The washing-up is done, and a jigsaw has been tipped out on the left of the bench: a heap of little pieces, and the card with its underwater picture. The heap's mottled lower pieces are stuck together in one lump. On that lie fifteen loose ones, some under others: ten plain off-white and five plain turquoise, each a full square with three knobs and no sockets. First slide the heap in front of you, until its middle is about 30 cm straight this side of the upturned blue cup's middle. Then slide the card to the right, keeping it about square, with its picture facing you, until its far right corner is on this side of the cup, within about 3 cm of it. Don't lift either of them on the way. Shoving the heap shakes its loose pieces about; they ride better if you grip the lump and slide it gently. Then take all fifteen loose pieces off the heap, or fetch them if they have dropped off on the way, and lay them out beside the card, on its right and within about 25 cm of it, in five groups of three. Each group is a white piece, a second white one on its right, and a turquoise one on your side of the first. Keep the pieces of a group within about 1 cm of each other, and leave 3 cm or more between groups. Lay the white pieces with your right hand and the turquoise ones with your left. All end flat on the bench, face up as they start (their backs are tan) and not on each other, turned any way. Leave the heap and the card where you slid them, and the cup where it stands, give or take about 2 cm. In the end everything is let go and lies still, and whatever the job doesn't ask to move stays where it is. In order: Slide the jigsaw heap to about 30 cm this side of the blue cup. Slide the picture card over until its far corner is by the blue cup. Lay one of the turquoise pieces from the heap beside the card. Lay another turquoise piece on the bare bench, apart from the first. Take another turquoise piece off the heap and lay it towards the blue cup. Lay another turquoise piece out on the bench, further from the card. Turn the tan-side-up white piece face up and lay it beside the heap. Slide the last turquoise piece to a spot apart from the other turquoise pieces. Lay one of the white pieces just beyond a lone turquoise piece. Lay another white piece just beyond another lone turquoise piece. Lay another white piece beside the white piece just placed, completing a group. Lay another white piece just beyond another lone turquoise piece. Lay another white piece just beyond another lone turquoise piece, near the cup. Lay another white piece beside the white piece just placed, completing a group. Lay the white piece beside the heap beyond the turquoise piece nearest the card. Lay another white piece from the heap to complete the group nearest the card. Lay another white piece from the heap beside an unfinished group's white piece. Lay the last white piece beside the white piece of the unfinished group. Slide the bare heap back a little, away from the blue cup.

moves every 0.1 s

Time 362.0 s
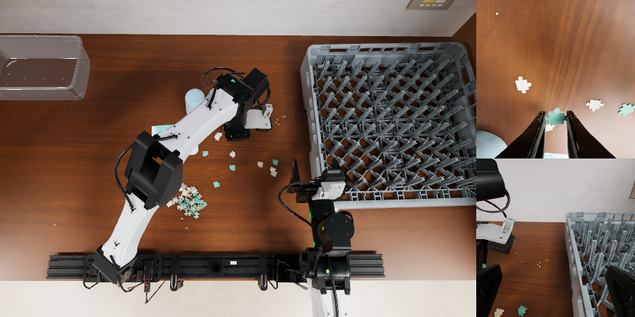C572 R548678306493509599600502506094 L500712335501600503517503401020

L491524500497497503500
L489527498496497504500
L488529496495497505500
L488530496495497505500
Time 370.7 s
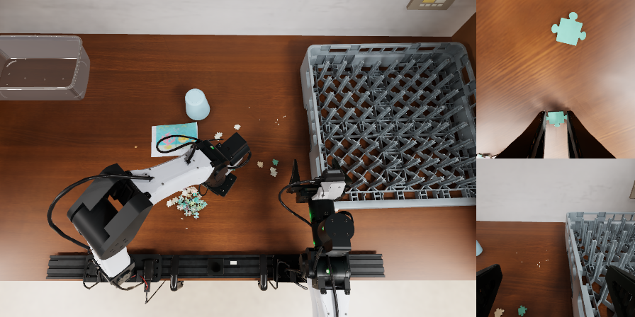C572 R548678306493509599600502506094 L487722298500600500584500446020

L499502500
L499502501
L499502501
L499502500
L499502500
L499502500
L499502500
L499502500
L499502500
L499502500
L503496504502500499500
L507489508504500497500
L507479508503500497500
L506468507503500497500
L511465512504500497500
L515466516506500495500
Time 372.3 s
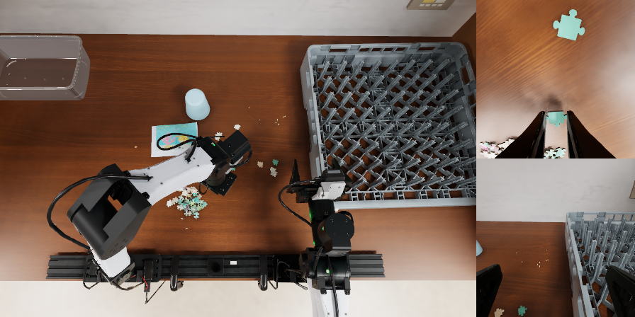C572 R548678306493509599600502506094 L486720298498600498584501446020

L524470526507500494500
L528476530506500495500
L533482536505500496500
L532489535503500497500
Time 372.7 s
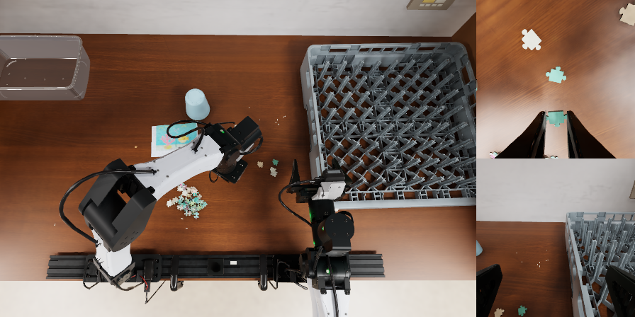C572 R548678306493509599600502506094 L495714307502600503584500446020

L526490528503500497500
L527488529504500497500
L530486531503500497500
L528487530504500497500
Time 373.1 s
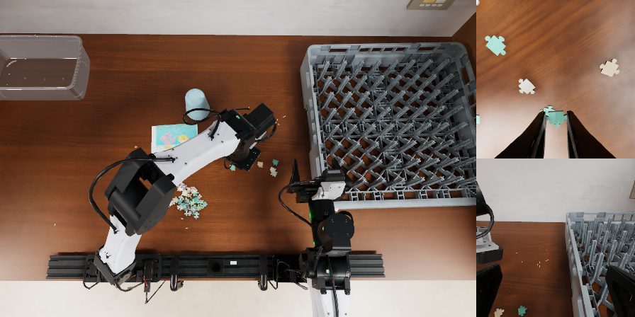C572 R548678306493509599600502506094 L504714316503600503584500446020

L528488529503500497500
L529488530503500497500
L528488529504500497500
L526490527504500497500
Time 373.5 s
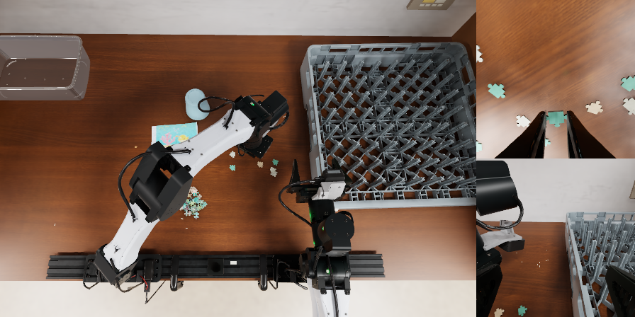C572 R548678306493509599600502506094 L512714324503600504584500446020

L525491525503500497500
L522491521503500497500
L516496515503500497500
L512500511503500497500
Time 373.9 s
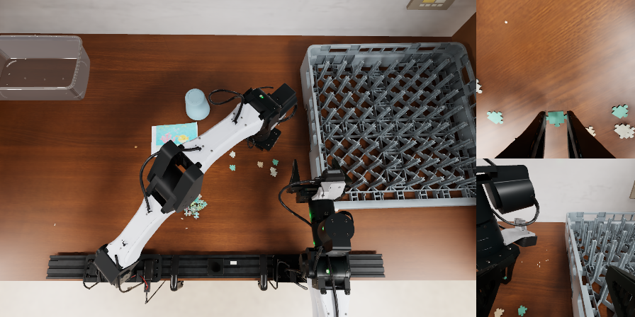C572 R548678306493509599600502506094 L517716329504600505584500446020

L509497507503500497500
L507499505502500498500
L507499505503500497500
L507501505503500497500
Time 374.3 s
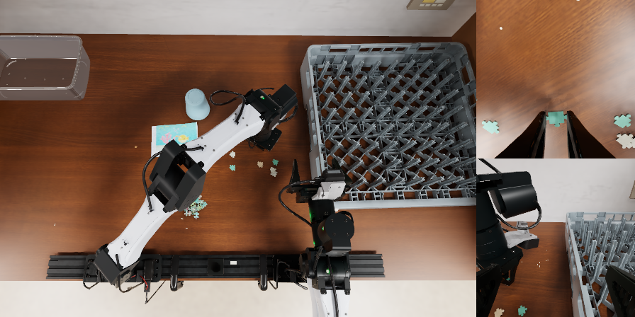C572 R548678306493509599600502506094 L518718330504600505584499446020

L504500502
L501502499
L502503500
L502502500
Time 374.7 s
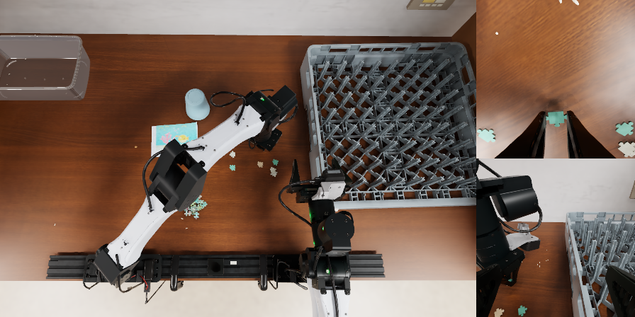C572 R548678306493509599600502506094 L519720331505600506584499446020

L502502499
L501503499
hold
L501500499
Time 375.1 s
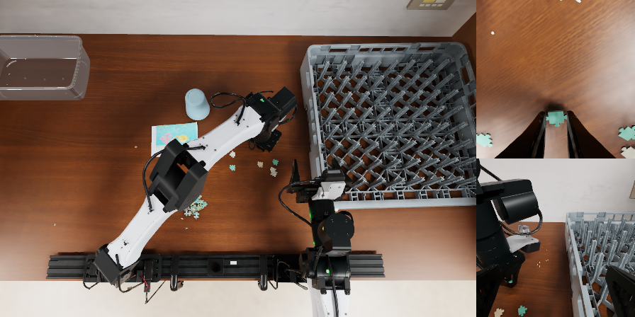C572 R548678306493509599600502506094 L519721331505600506584499446020

hold
L501498499
L502496500
L502496501
L502497500
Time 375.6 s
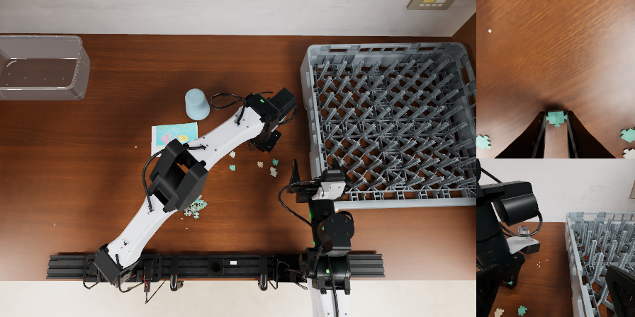C572 R548678306493509599600502506094 L519722331505600506584499446020

L502497500
L501496500
L502496500
L501496500
L501496501
L501496501
L500496501
L501496501
L501496501
L500496501
L501496501
L501496501
L501496501
L501497501
L501496501
L501497501
L501497501
L501497501
L501497501
L501497501
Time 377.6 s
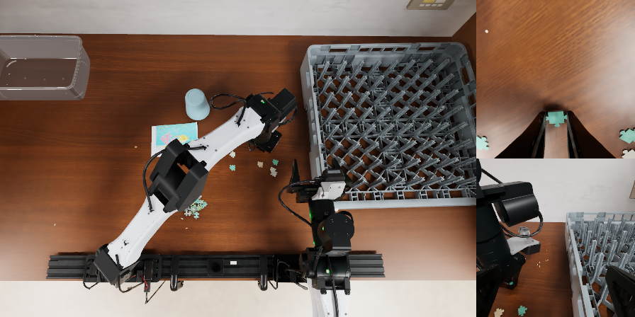C572 R548678306493509599600502506094 L519722330505600506584499446020

L501495502501500499512
L502493503501500499512
L504484504502500498508
L507475507504500497500
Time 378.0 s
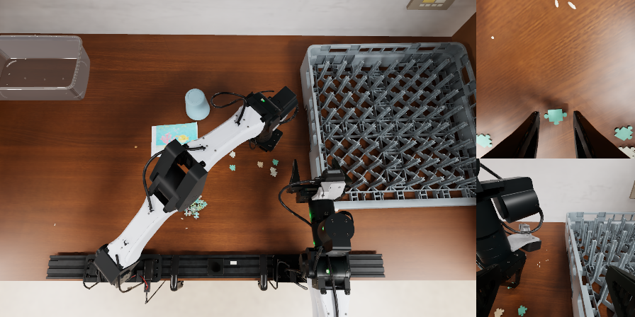C572 R548678306493509599600502506094 L520719331506600508584499446032

L505477503502497497500
L503481500500494496500
L501488495496488496500
L501492492493482495500
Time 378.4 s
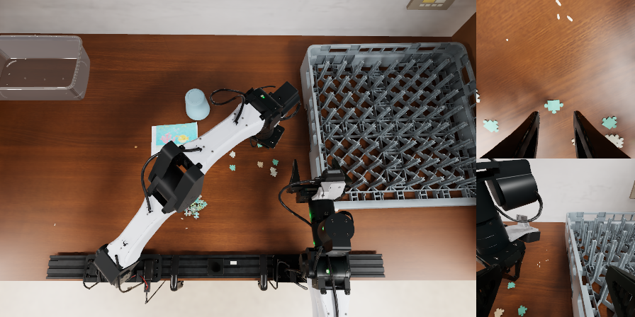C572 R548678306493509599600502506094 L520714331508599508587497451032

L501494490491478495500
L502494489490476494500
L503493489489475494500
L503493489489474494500
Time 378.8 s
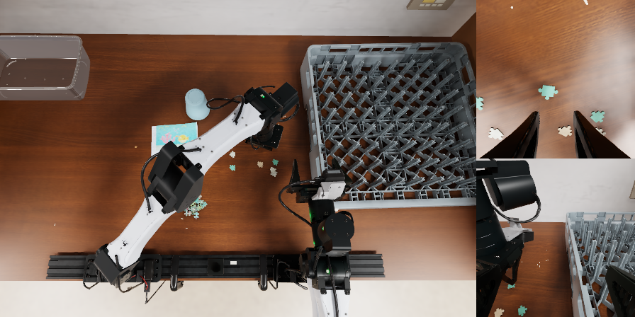C572 R548678306493509599600502506094 L520714327509600501596492472032

L503493489489474494500
L503495488488474495500
L501495487487474496500
L500497488487474496500
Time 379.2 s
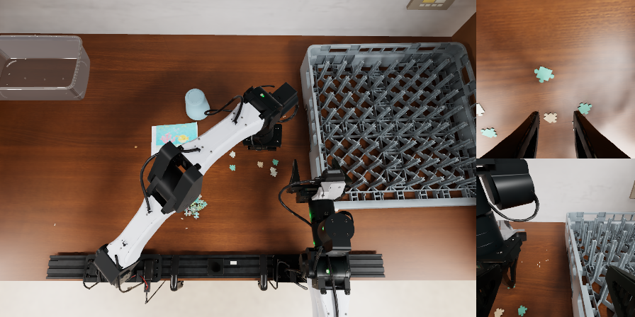C572 R548678306493509599600502506094 L521713324512599493599488496032

L500497489487474496500
L498497488487474497500
L496500487485474499500
L494503485484474500500
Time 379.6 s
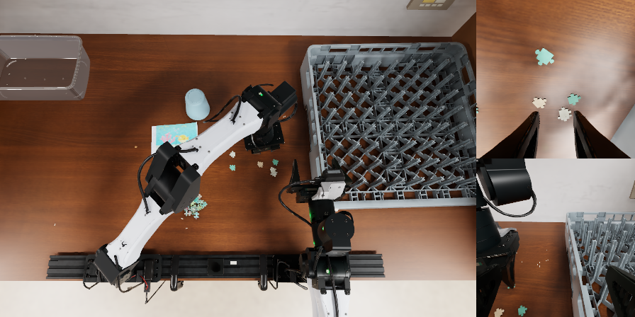C572 R548678306493509599600502506094 L522710321516598487597486520032

L495505485483473501500
L494505485483473501500
L494506485483474502500
L494507485483474503500
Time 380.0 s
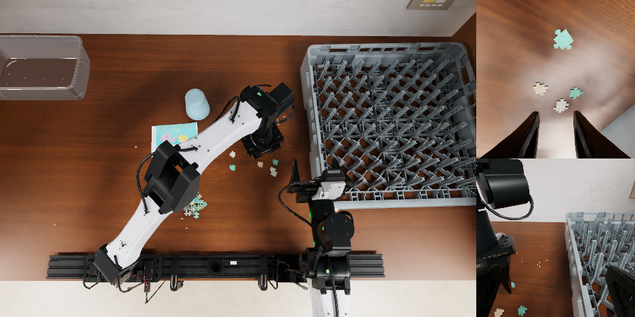C572 R548678306493509599600502506094 L522710318519596480589492544032

L494509487485477503500
L494511489486481502500
L494513492490487501500
L494513495493491501500
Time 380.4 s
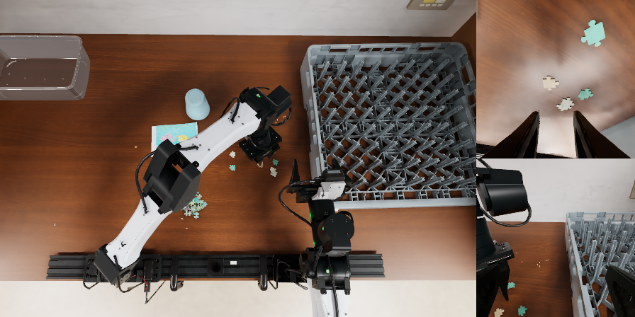C572 R548678306493509599600502506094 L522712315519595474582499557032

L495513497495495500500
L496510498496496500500
L496511498496497500500
L495512498496497500500
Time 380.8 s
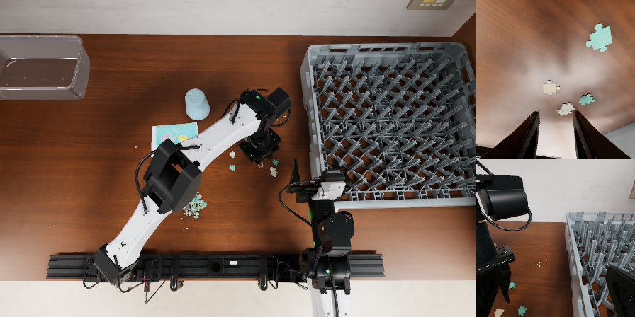C572 R548678306493509599600502506094 L522714315520595474580500560032

L495512498496498500500
L495510497496498500500
L495508498496498500500
L495508498496498500500
L495508498496498500500
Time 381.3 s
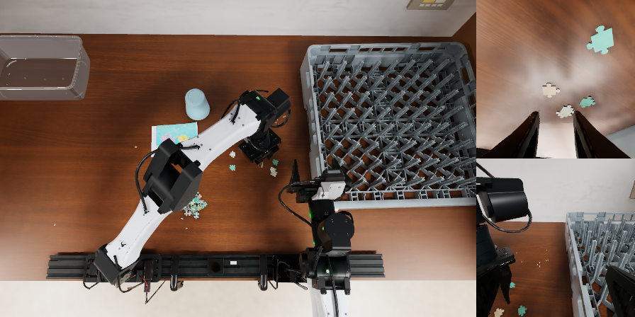C572 R548678306493509599600502506094 L522715315520594474580500560032

L495508498496498500500
L496507498496498500500
L497505499
L499504499
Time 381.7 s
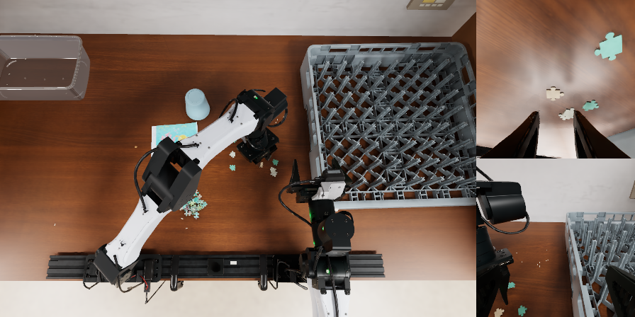C572 R548678306493509599600502506094 L521716315521594472579501561032

L499504498
L499504498
L499504499
L500503500
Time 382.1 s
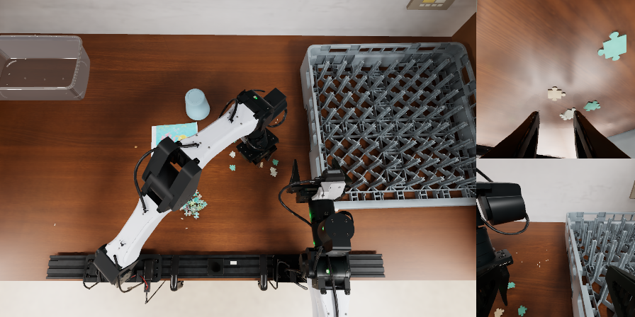C572 R548678306493509599600502506094 L521716314521593471579501561032

L500503500
L500503500
L500503500
L500503500
L500503500
L500503500
L500503500
L500503500
L500502500
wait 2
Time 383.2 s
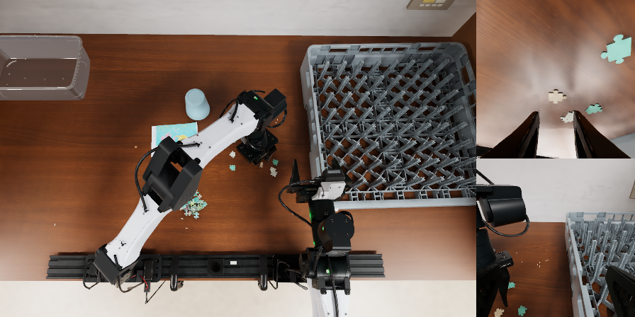C572 R548678306493509599600502506094 L520717314520593470579502561032

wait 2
L501500501
L501502502
L501504501
L501505501
L501504501
L500503500
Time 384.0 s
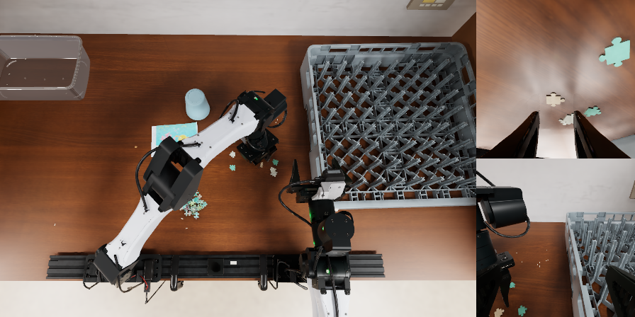C572 R548678306493509599600502506094 L521718315521593471579502562032

L500503500
L499503500
L500502500
hold
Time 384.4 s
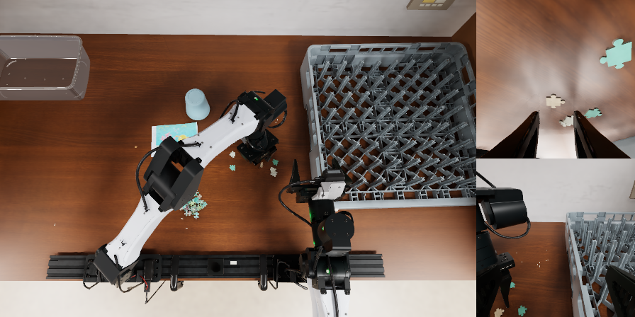C572 R548678306493509599600502506094 L521718315521593471579502562032

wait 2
L500503500501500500491
L500506500501500500491
L498508498500500501495
L496509495
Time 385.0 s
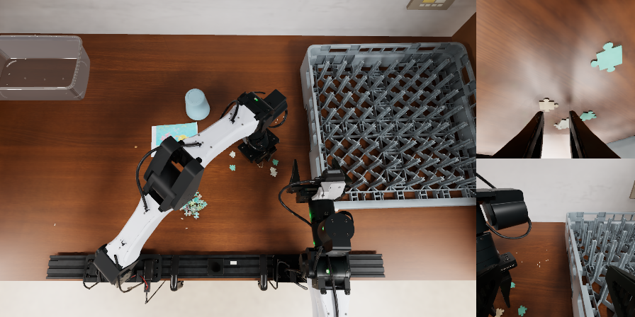C572 R548678306493509599600502506094 L522719316522593472579499562024

L496508496
L496507496
L496505496
L496505496
L496505496
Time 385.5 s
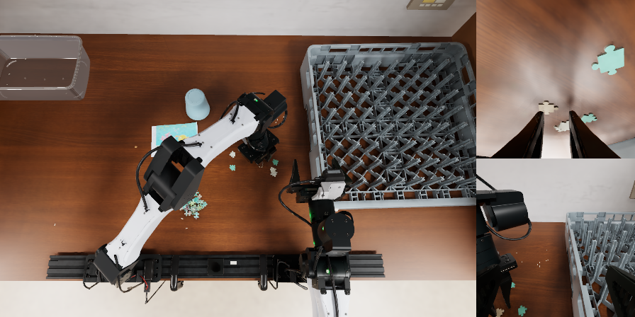C572 R548678306493509599600502506094 L522720316522593472579500562024

L496505496
L497504497
L498503498
L499501498
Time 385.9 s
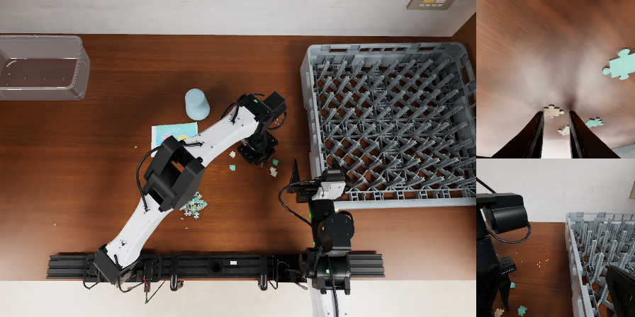C572 R548678306493509599600502506094 L521721315521593471579501562024

L499501499
hold
hold
L500500500500500500491
L500500500500500500491
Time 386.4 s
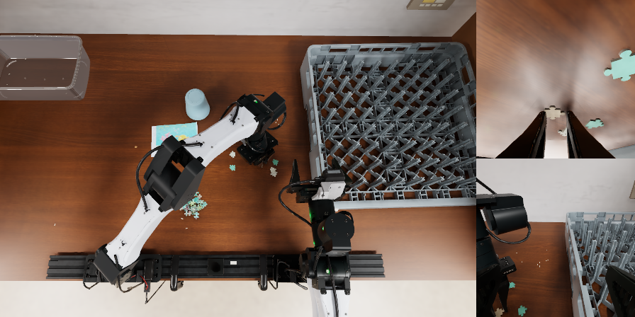C572 R548678306493509599600502506094 L521721315521593471579501562018

L500500499500500500495
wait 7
L502494505501500499500
L504489511503500497500
L503478515504500496500
L501468518505500496500
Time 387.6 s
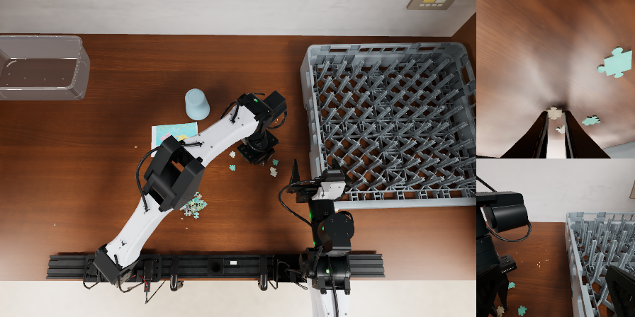C572 R548678306493509599600502506094 L521719316522593472579501562016

L498467515506503498500
L496470511508507500500
L492474504512512503500
L490474500516517505500
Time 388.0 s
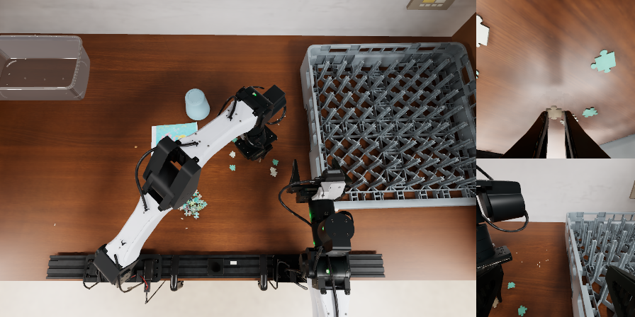C572 R548678306493509599600502506094 L519716317518595474580502560016

L485471497519520506500
L485466496521522505500
L484465498523522504500
L481469501523522504500
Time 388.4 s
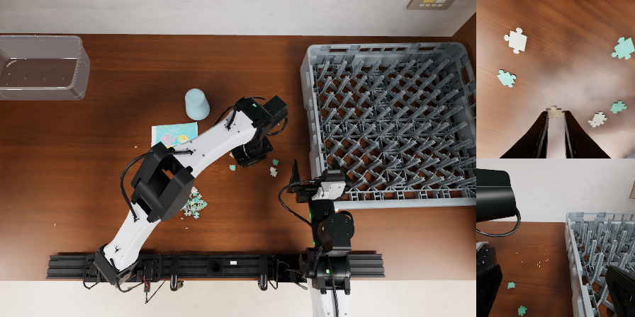C572 R548678306493509599600502506094 L512714313505599487590501543016

L478473501523522505500
L477476502522523505500
L477476502522523505500
L478476503522523504500
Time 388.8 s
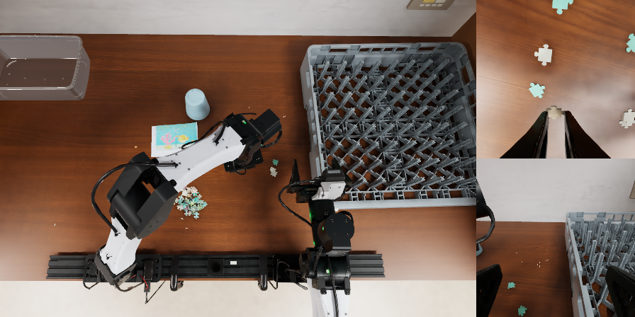C572 R548678306493509599600502506094 L503713312499600506597499524016

L478476503523523503500
L478477503523522503500
L477478503523522503500
L477478503522522503500
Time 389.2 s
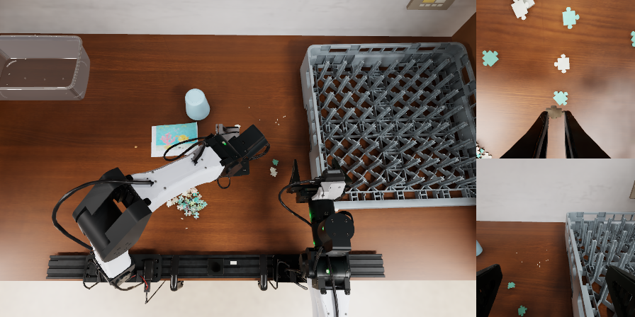C572 R548678306493509599600502506094 L496712311502596526600497504016

L477479502522523502500
L478479502522523502500
L477480501522522501500
L477482501521522501500
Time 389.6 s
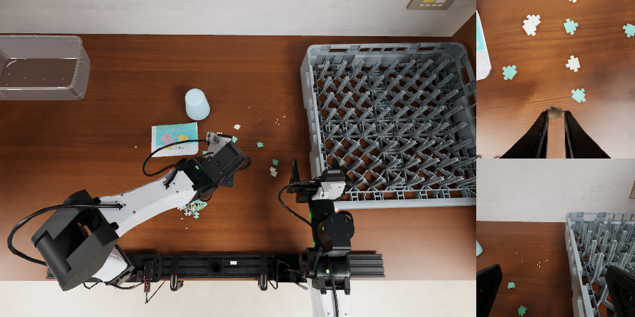C572 R548678306493509599600502506094 L490711310511590543599495485016

L476483502521521501500
L476483502521521500500
L477484500520522500500
L479485499519522499500
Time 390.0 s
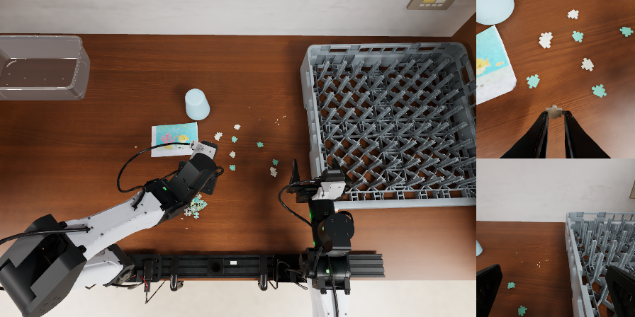C572 R548678306493509599600502506094 L480709310525577559594496466016

L482487498518523497500
L484488496518524496500
L486489494518526495500
L489488493518527494500
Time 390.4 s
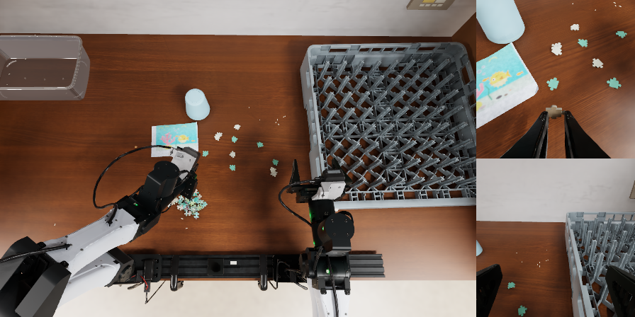C572 R548678306493509599600502506094 L470709310539563567587497452016

L491488492517528493500
L493488490517528492500
L495487489518529490500
L496489487517530489500
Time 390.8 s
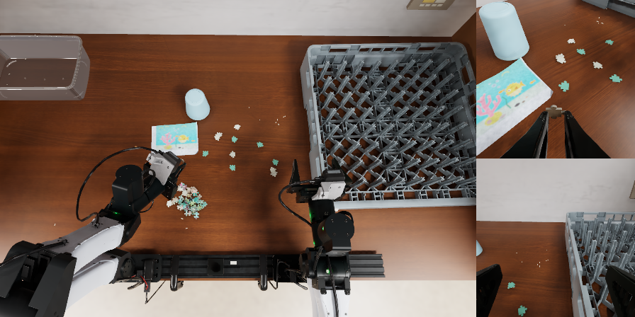C572 R548678306493509599600502506094 L462707311556547569578498438016

L496493484515531489500
L497492483516532487500
L499493483517532486500
L499496482517532485500
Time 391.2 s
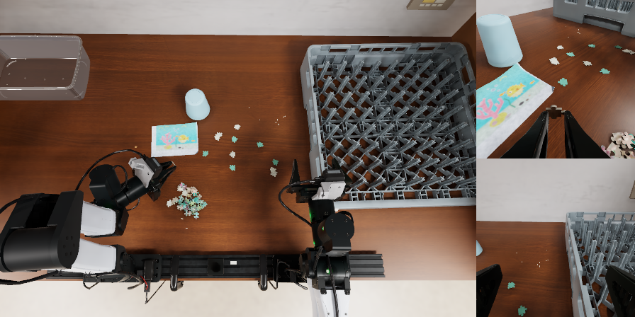C572 R548678306493509599600502506094 L456710309574532560564494424016

L502499485516528486500
L503498492517524488500
L505496494514518492500
L504497496511513495500
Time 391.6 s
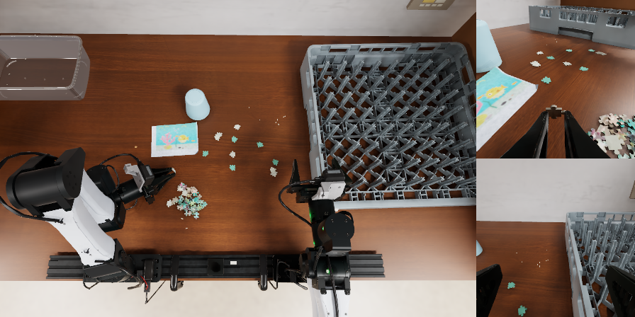C572 R548678306493509599600502506094 L456713306586518548549493413016

L502498500510509498500
L500501503508506499500
L499497504509504500500
L499498504508503500500
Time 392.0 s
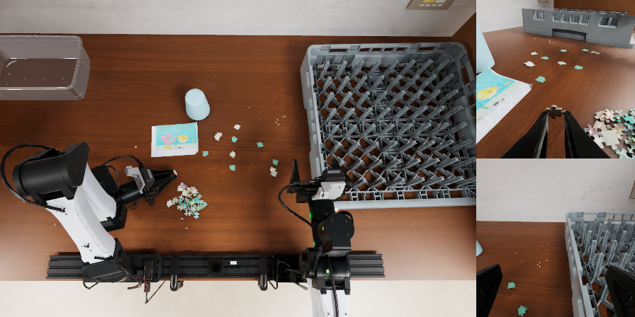C572 R548678306493509599600502506094 L457715305588515545546494412016

L499500504507503500500
L499502504505503500500
L499500505506503500500
L498499506507503500500
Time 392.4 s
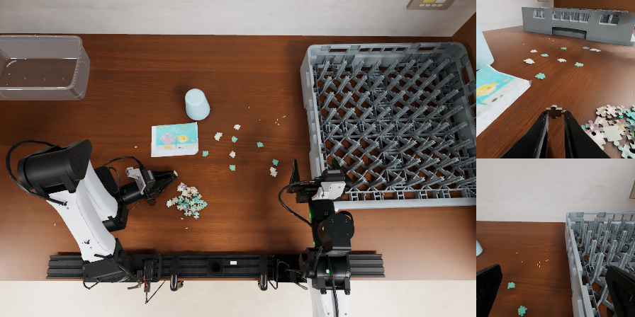C572 R548678306493509599600502506094 L457717305588515545546494412016

L499498505507503500500
L499498505506503500500
L498498505505502500500
L498498505504502500500
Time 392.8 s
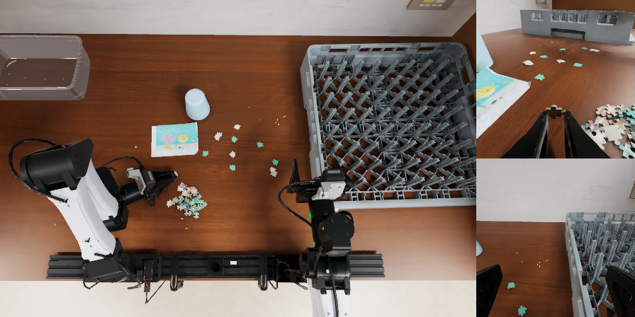C572 R548678306493509599600502506094 L457717305588514544545496411016

L498498505504502500500
L498498505504502500500
L498498504503501500500
L499498502
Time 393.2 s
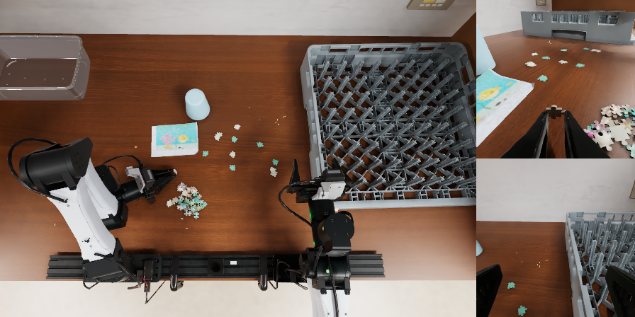C572 R548678306493509599600502506094 L457717306589513544545498411016

hold
hold
hold
hold
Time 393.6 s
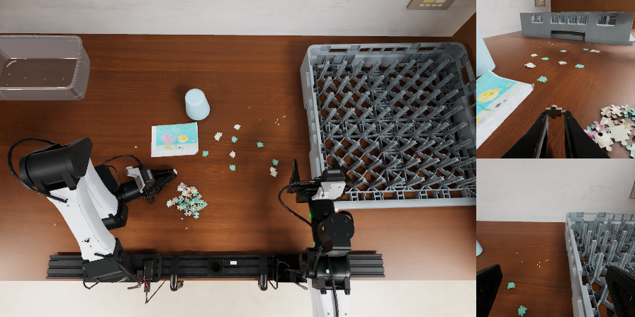C572 R548678306493509599600502506094 L457716306589513544544498410016

hold
hold
L500500500501500500513
L500500500501500500513
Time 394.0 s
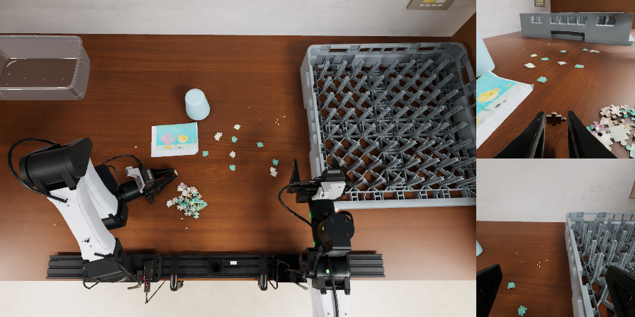C572 R548678306493509599600502506094 L457716306589512544544498410025

L500500500501500500507
hold
hold
hold
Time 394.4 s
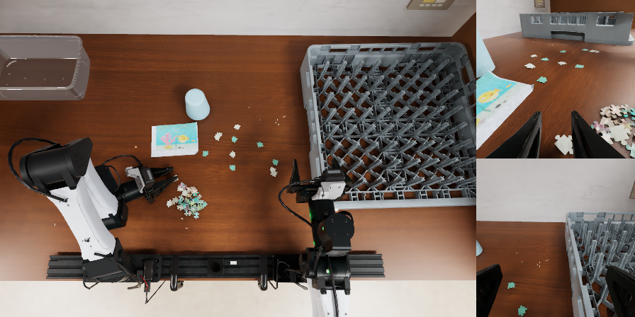C572 R548678306493509599600502506094 L457716306589512544544499410028

hold
hold
hold
hold
R500503499496500500460 L501490500498498503506
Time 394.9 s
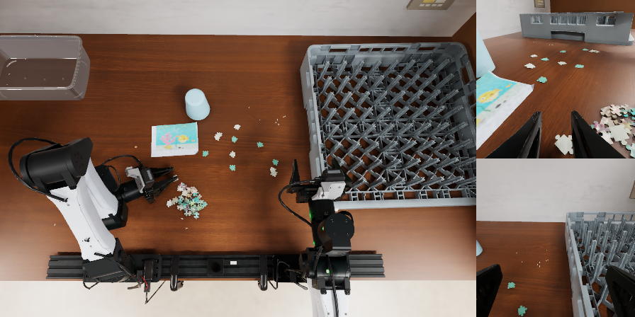C572 R548678306493510599600502506084 L457716306589513543544498410029

R501506499493500500460 L503481500496496506506
R501509498488501499463 L512469505497492513500
R502505497487501499482 L521467507497490518500
R502498497492501499492 L516480506498490515500
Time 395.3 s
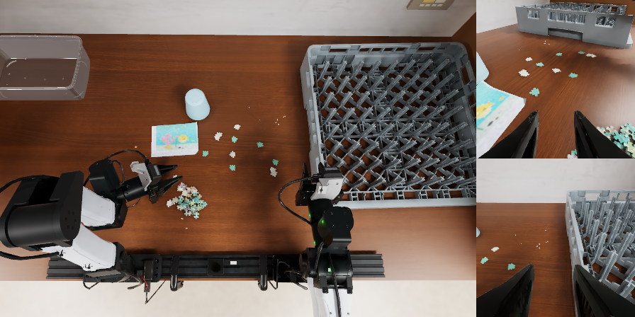C572 R548684305494525597600503506037 L462706305587524544545498411033

R502498496491501499500 L517493512496486515500
R502502495487501499500 L525507510488483514500
R503500497490501499500 L520506508489485512500
R503499496490502499500 L517503515490481512500
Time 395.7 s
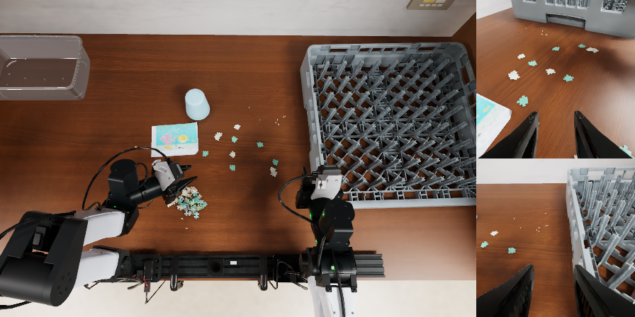C572 R548688303494539592600504505037 L472707304580540546550498414033

R503501493487502499500 L522502520490480514500
R503499495490502499500 L519497520494483511500
R503498495490501498500 L518493524496481511500
R503500492487501498500 L523495522493480512500
